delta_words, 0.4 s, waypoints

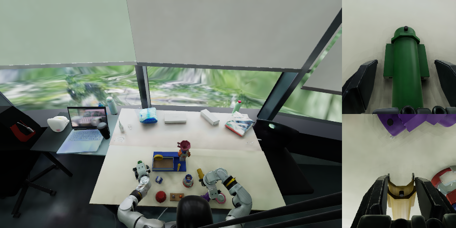R 212 964 354, -5 98 17, -97 -1 -24, 29. L -195 1002 469, -32 50 80, 92 -2 38, 64. Camera 1016, 0 71 70, 100 0 0

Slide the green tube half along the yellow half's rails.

R right 0 tipaway 0 close 29 L left 2 down 2 away 3 tipaway 0 close 1
